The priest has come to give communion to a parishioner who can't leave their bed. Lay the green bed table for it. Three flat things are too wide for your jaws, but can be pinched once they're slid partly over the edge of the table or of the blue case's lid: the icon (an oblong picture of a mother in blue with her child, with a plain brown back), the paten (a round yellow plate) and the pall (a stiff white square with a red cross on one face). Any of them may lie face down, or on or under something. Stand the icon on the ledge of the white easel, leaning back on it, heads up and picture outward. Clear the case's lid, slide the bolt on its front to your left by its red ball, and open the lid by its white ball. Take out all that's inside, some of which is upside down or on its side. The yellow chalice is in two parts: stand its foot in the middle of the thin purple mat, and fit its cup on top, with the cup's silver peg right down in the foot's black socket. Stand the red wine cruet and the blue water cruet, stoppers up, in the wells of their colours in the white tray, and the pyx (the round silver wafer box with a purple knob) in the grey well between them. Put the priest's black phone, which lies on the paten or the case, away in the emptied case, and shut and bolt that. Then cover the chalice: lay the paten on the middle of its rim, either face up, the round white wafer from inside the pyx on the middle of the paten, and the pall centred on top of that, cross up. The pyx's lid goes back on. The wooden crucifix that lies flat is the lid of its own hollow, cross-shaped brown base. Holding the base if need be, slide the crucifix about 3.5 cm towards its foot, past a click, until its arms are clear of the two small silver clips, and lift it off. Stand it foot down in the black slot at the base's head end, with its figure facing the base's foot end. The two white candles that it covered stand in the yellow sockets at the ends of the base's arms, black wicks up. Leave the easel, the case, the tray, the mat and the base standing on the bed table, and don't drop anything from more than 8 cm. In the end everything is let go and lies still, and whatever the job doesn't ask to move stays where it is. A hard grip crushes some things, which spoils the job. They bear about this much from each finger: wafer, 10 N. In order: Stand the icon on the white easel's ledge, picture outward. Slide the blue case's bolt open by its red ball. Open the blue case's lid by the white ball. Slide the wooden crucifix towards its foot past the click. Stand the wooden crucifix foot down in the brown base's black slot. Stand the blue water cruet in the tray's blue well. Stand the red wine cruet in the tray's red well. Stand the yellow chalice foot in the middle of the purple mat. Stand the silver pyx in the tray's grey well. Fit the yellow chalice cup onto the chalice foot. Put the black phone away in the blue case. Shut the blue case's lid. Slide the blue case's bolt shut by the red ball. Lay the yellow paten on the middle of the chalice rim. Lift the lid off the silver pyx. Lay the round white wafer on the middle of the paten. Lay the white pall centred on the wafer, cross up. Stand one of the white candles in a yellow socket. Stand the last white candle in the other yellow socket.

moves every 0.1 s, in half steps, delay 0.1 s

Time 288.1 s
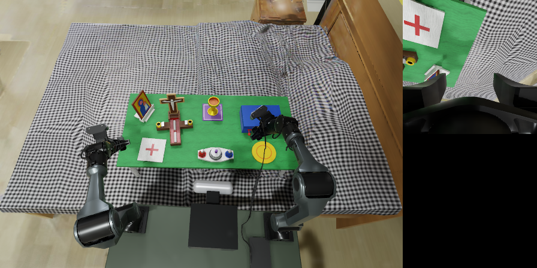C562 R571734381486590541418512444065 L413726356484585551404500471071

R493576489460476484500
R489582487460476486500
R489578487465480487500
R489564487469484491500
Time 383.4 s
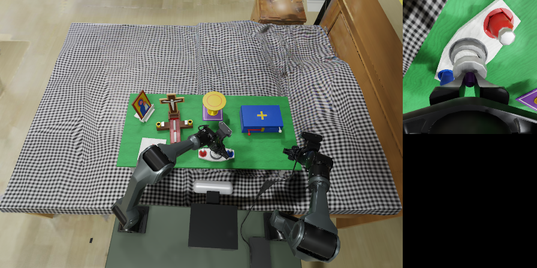C562 R608727347517586549406499533056 L528759368527594522438500578012

L502494502
L502494502
L502496502
hold
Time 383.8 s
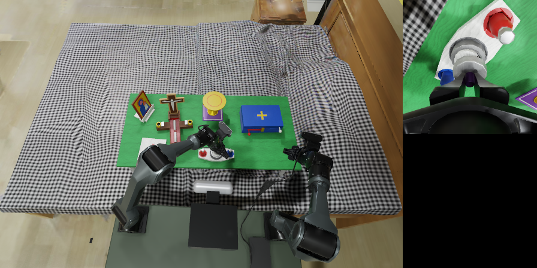C562 R608727347517586549406499533056 L528759368527594522438500578012

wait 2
L496504500
L492508499
L490508497
L494508499
L498506500
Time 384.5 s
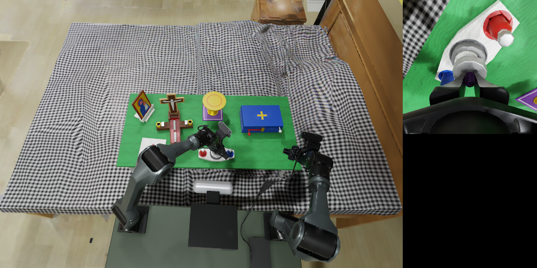C562 R608727347517586549406499533056 L527759368527594522438500578012

L498504502
L498504502
L498510502
L498516502
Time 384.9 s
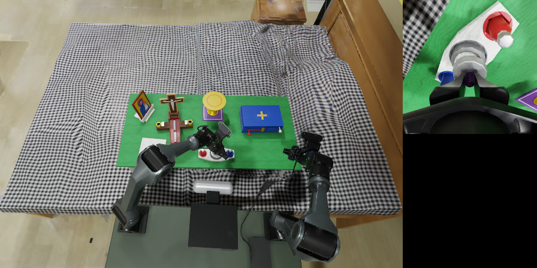C562 R608727347517586549406499533056 L527759368527594522438499578012

L498516500
L498514500
L498514498
L498514498
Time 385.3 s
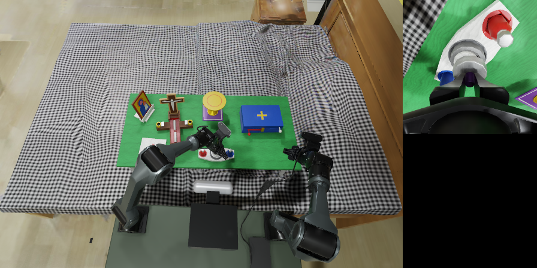C562 R608727347517586549406499533056 L527759368528593523438499578012

L498514498
L498514498
L498514498
L498512498
L498512498
L498502500
L500492500500500500500
L500492500
L500494500
L500494500
L500494500
L500494500
L500494500
L500494500
L500494500
L500494500
L500494500
L500496500
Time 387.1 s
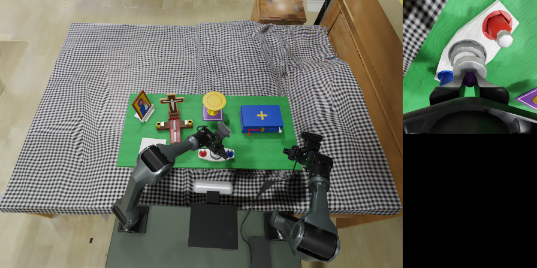C562 R608727347517586549406499533056 L527759368528593523438499578012

L502496500
L502496502
hold
hold
hold
